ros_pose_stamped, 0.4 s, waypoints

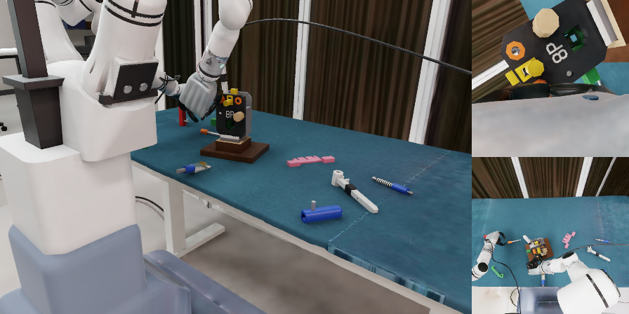R 401 66 163, 91 14 -40, -42 41 -81, 0, tips -6 103 109, -25 105 143, -24 69 86, -40 74 73, -55 78 62. L 536 294 49, 10 -43 -90, 97 24 0, 28, tips -12 95 120, 3 121 150, 10 72 83, 28 75 80, 45 79 71. Camera -314 -648 377, 70 63 -35, 67 -74 0
right_pose: {position: {x: 0.4006, y: 0.0658, z: 0.1633}, orientation: {x: -0.482, y: 0.683, z: -0.246, w: 0.490}}
right_gripper: {position: 0.0000}
right_thumb: {thumb_x: -0.0061, thumb_y: 0.1027, thumb_z: 0.1086}
right_index: {index_x: -0.0246, index_y: 0.1050, index_z: 0.1429}
right_middle: {middle_x: -0.0239, middle_y: 0.0688, middle_z: 0.0860}
right_ring: {ring_x: -0.0395, ring_y: 0.0744, ring_z: 0.0734}
right_little: {little_x: -0.0553, little_y: 0.0775, little_z: 0.0620}
left_pose: {position: {x: 0.5357, y: 0.2944, z: 0.0494}, orientation: {x: 0.600, y: 0.767, z: -0.142, w: 0.178}}
left_gripper: {position: 0.0281}
left_thumb: {thumb_x: -0.0124, thumb_y: 0.0946, thumb_z: 0.1205}
left_index: {index_x: 0.0030, index_y: 0.1213, index_z: 0.1501}
left_middle: {middle_x: 0.0102, middle_y: 0.0724, middle_z: 0.0832}
left_ring: {ring_x: 0.0284, ring_y: 0.0752, ring_z: 0.0799}
left_little: {little_x: 0.0450, little_y: 0.0795, little_z: 0.0707}

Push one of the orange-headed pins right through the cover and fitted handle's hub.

right_pose: {position: {x: 0.4040, y: 0.0681, z: 0.1640}, orientation: {x: -0.483, y: 0.682, z: -0.245, w: 0.491}}
right_thumb: {thumb_x: -0.0062, thumb_y: 0.1027, thumb_z: 0.1086}
right_index: {index_x: -0.0246, index_y: 0.1049, index_z: 0.1428}
left_pose: {position: {x: 0.5355, y: 0.2943, z: 0.0493}, orientation: {x: 0.600, y: 0.767, z: -0.141, w: 0.178}}
left_gripper: {position: 0.0354}
left_thumb: {thumb_x: -0.0125, thumb_y: 0.0951, thumb_z: 0.1197}
left_index: {index_x: 0.0030, index_y: 0.1212, index_z: 0.1501}
